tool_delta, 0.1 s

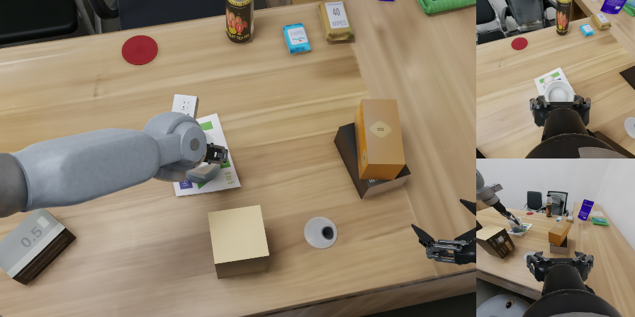R 358 838 271, -34 59 74, 90 -4 44, 102. L -85 940 436, 6 92 38, 99 0 -15, 90. Camera 1013, 0 91 41, 100 0 0

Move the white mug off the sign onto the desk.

L504499487500500500493
